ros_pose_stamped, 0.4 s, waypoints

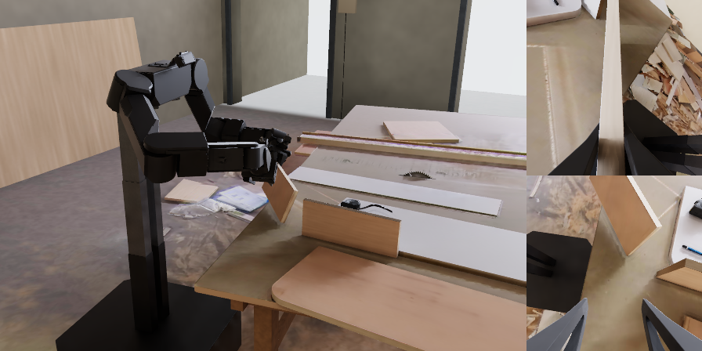R 426 -128 208, -8 64 -76, 99 13 0, 54. L 346 242 115, 24 -79 -56, -77 -51 38, 17. Camera 982 -1669 829, -32 88 -34, 94 34 0
right_pose: {position: {x: 0.4255, y: -0.1278, z: 0.2085}, orientation: {x: -0.617, y: -0.708, z: -0.227, w: 0.258}}
right_gripper: {position: 0.0537}
left_pose: {position: {x: 0.3464, y: 0.2421, z: 0.1154}, orientation: {x: 0.814, y: -0.342, z: 0.300, w: 0.360}}
left_gripper: {position: 0.0169}

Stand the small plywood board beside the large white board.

right_pose: {position: {x: 0.4260, y: -0.0672, z: 0.2082}, orientation: {x: -0.594, y: -0.733, z: -0.208, w: 0.257}}
right_gripper: {position: 0.0553}
left_pose: {position: {x: 0.3600, y: 0.2280, z: 0.1341}, orientation: {x: 0.779, y: -0.414, z: 0.335, w: 0.331}}
left_gripper: {position: 0.0000}
